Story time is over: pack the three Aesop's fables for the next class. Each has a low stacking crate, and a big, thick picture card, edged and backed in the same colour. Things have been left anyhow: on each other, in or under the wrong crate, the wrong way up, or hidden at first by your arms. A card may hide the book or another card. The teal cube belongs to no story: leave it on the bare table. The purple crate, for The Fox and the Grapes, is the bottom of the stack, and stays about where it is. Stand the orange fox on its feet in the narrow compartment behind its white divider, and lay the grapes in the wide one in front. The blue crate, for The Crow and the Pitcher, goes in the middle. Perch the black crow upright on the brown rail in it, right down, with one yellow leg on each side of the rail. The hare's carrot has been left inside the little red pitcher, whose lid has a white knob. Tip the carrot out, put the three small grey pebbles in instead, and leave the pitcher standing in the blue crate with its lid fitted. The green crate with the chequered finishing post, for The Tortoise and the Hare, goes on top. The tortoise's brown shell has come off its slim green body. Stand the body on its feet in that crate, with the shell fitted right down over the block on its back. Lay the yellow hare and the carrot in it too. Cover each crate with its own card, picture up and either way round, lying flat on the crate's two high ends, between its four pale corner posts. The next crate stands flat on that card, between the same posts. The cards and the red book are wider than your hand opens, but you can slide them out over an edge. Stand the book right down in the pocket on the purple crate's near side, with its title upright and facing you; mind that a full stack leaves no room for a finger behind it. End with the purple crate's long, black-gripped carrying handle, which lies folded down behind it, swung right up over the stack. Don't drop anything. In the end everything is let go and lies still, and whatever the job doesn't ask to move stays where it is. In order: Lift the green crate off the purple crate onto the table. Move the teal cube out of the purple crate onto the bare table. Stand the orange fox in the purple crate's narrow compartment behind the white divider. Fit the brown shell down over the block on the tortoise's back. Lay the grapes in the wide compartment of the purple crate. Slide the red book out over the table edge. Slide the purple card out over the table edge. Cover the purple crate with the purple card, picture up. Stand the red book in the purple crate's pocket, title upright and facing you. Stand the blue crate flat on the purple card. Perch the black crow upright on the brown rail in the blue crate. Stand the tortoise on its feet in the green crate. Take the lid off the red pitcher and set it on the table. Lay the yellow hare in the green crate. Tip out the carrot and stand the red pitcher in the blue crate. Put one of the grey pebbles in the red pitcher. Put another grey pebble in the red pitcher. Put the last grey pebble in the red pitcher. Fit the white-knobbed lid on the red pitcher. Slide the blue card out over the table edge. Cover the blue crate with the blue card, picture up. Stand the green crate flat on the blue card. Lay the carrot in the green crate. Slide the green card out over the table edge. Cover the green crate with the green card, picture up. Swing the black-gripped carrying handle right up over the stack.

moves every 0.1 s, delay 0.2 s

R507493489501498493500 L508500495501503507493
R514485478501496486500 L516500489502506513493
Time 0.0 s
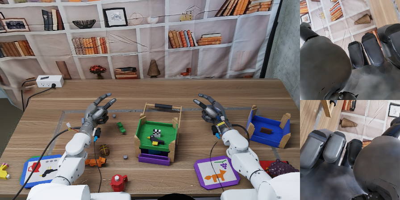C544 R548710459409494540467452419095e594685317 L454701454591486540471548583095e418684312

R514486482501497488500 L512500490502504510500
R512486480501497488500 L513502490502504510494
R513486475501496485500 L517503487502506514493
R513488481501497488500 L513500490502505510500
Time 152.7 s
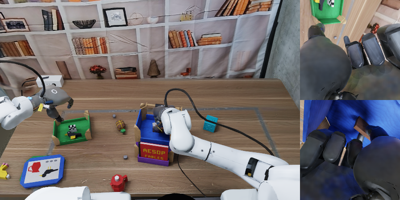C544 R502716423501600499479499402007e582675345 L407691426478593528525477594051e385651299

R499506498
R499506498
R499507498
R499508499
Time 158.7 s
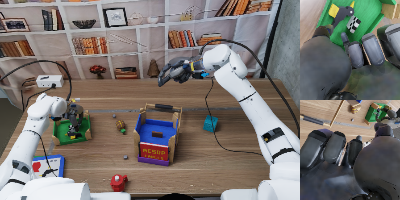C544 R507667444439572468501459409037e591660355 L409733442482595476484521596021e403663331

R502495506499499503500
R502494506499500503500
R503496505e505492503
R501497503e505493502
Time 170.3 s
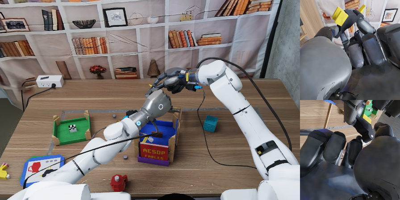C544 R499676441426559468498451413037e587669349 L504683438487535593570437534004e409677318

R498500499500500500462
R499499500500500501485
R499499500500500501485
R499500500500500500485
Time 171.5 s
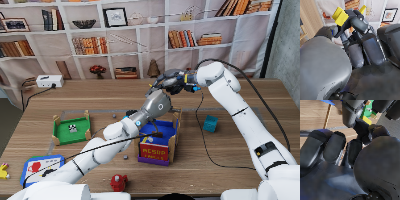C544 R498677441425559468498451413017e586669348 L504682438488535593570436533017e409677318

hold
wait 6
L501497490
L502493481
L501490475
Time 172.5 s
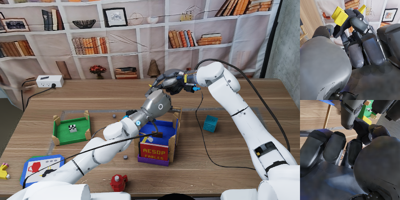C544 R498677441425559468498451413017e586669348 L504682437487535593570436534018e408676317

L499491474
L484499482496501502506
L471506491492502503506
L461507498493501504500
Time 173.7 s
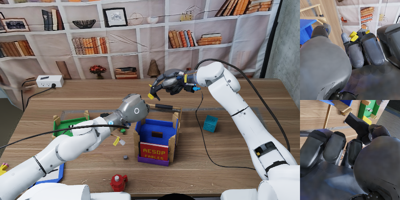C544 R498677441425559468498451413017e586669348 L481686425488555583575450543031e388656308

L472507503495501504500
R500505494503500495490 L475511505493501505508
R501511487505501491490 L474517505489502505508e501498506
R499515483505500489490 L468516510490501505500e502501508
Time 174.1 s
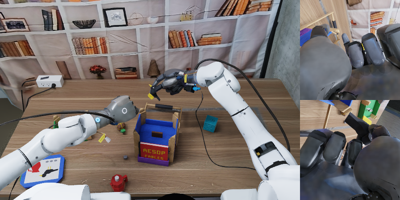C544 R499677441427561470497452412017e587670348 L470692424487563576579460547037e385649308

R498518481505500488490 L475518514489501505500
R499518480506501487490 L481524516487501506500
R498515482504500490490 L490517515490501504500
R497515483504499490490 L496516518490501504500
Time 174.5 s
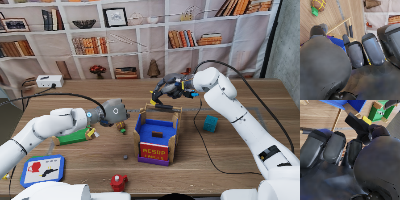C544 R500683434439576478487463408017e591670346 L459703427483576562583477551041e388650316

R499517484506501487490 L500523520488502505500
R498515484505500489490 L502521519490502504500
R496514484504499490490 L505519521490502504500
R499516487505500489490 L507524521489502505500
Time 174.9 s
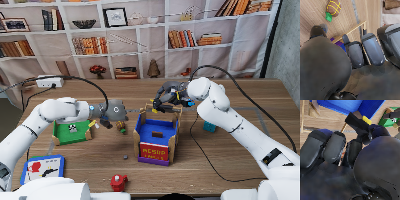C544 R500689429449585484481471406017e593669345 L458712432480583551585489552041e395653328

R497515487505500489490 L509523521489502505500
R497517488505500488490 L510523521489502505500
R497518490505500488490 L509524522488502505500
R497519490505500489490e492500505 L509523520488501504500
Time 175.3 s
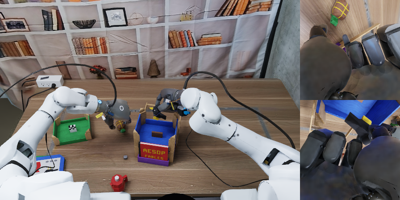C544 R501695425465593493475483405017e593667347 L460726440474590535587505549041e409651346

R497512493503499493490e492505500 L506509514494500502500
R496516493502499492490 L502498508
R499521497504501490490 L499497503
R497522495504500490490
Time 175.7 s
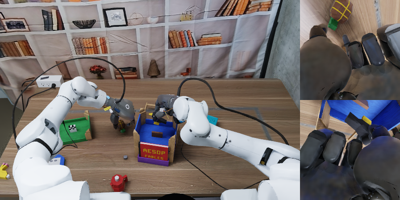C544 R502699424475597499473492404017e590667349 L462730444473592528587511548041e418648356

R497518496503500492490e487507500 Le498493502
R498514498502500493490e487511496 Le498493502
R498515497501500495490 L495500502
R498514496500500496490
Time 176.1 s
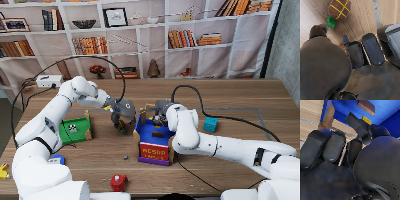C544 R501705424486599506471501404017e587668350 L462730444473592528587511548041e418647357

R498511497501500496490 L502498500
R498509498501500496490e490512491 L502499499
R499509499501500496490e490516487
R499510497
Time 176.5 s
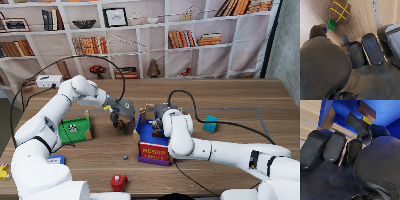C544 R501709424493599508472506404017e584671349 L462730444473592528587511548041e418646357

R499507497
R499502499
hold
hold
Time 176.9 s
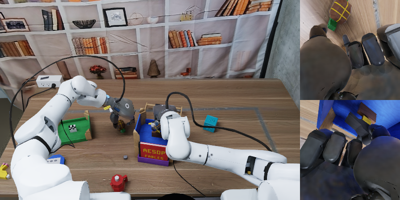C544 R501711423495600507471505404017e581672348 L462730444472592528587511548041e418646357

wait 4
R500501500499500497490
R500502500497500494490
R499503501498500495490
R499503502e493511490
R500507500e494518482
R501512497
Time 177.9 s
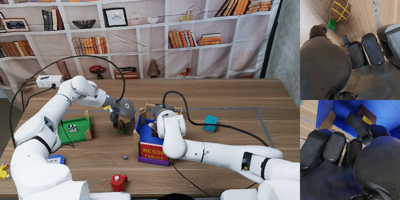C544 R500711424500600507472507404017e579672348 L462730444473592528587511548041e418646357

R502510499
R500507500
R500506500e496511487
R500504500e495512486
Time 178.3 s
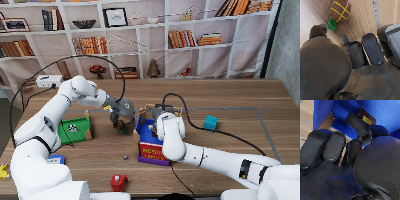C544 R500715423500600506472505404017e577677343 L462730444473592528587511548041e418646357

R501505498
R502505499
R501503500
hold
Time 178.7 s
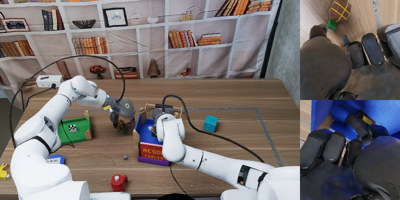C544 R501716423500600506472505404017e576679341 L462730444473592528587511548041e418646357

R500502499
R500502499
R500500500
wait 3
R500500500500500500515
R500500500500500500515
R500500500500500500513
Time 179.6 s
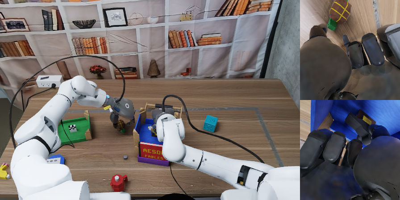C544 R501716423500600505471505404022e576679341 L462730444472592528587511548041e418646357

hold
hold
hold
hold
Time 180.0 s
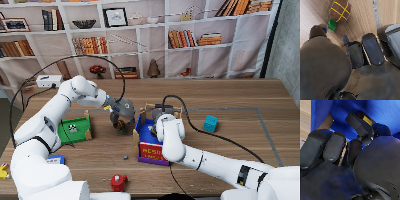C544 R501717423500600505471505404028e576679341 L462730444472592529587511548041e418646357

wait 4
L500503500
L499506501
L499508500
L500508500499501501500
L502508500
L502506500
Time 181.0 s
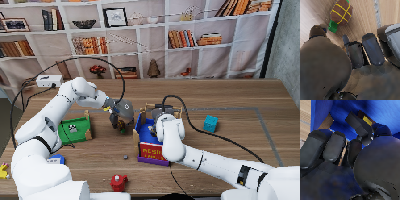C544 R501717423500600505471505404028e576679341 L461733444472592528587512548041e419646357

L501506500
L501507500
L501508499
L501509499
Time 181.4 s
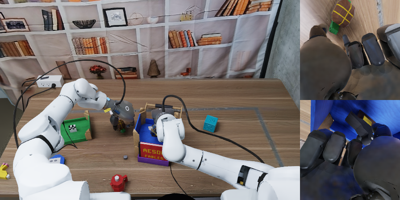C544 R501717423500600505471505404028e576679341 L461735445472592528587512548041e420646358

L501510499
L501509498
L501508498
L501509498
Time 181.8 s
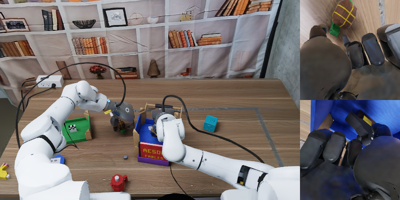C544 R501717423500600505471505404028e576679341 L461738445472592529587512548041e422647358

L502510498
L502510498
L501510498
L501508498
